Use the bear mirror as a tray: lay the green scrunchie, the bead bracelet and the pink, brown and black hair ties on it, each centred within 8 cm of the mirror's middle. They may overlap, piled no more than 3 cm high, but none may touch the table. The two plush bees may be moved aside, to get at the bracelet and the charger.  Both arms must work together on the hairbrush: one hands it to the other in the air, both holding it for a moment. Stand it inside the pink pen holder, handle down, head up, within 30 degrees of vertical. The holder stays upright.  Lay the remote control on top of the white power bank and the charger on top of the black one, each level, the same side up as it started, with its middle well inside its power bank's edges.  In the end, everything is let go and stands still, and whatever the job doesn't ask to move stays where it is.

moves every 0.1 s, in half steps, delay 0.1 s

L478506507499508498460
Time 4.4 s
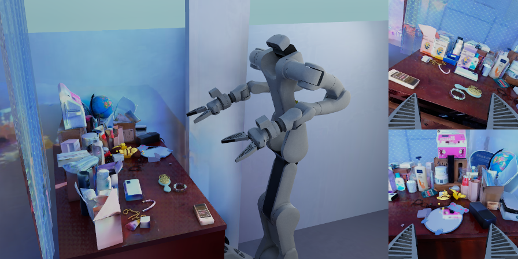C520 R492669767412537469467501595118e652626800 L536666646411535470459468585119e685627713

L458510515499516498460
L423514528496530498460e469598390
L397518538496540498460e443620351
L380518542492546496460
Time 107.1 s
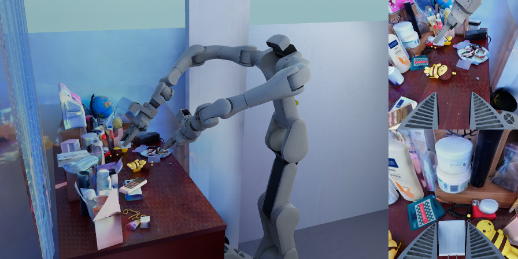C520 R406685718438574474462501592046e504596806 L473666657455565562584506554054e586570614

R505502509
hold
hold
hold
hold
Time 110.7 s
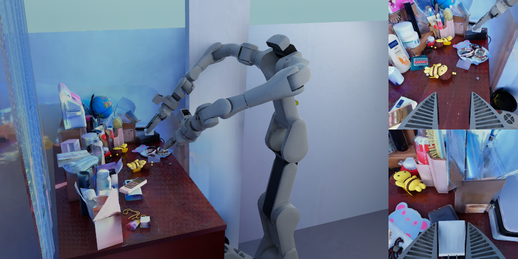C520 R429691778434575488482499598047e539599848 L473666657455565562584506554055e586570614

R500476500500500500509
R500454500
R500442467
R492430432
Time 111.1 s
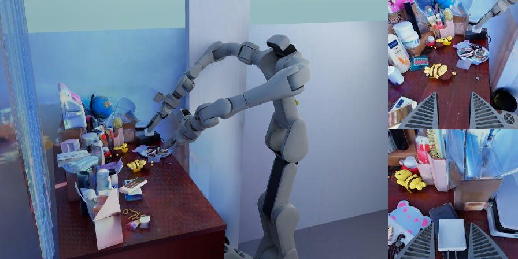C520 R431687778435576489482499598056e537596847 L473666657455565562584506554055e586570614

R475470397497502505500
R451504380498506507500
R440528376501508507500e378474388
R440538379501506507500
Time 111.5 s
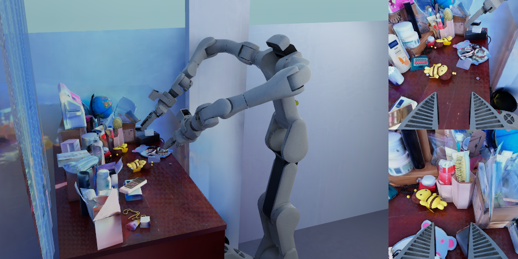C520 R425680761432573489485500599056e525590839 L473666657455565562584506554055e586570614

R439540380501506507500
R440542382501508507500
R441542383501508507500
R443542387501506507500
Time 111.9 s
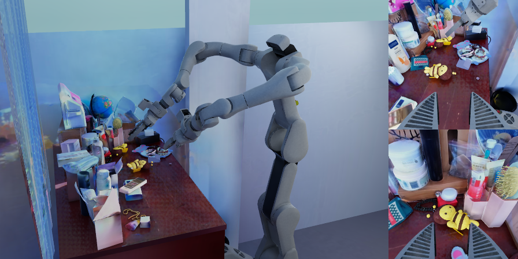C520 R410686735427568494492500600056e506593812 L473666657455565562584506554055e586570614

R454536404499506506500
R463530417499504506500
R474522441
R485518458498502501500
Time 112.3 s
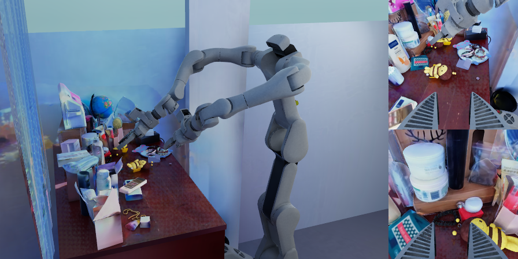C520 R400690718424565497496500600056e502601791 L473666657455565562584506554055e586570614

R495514478
R500510490e500498487
R502508499e498492494
R496496498
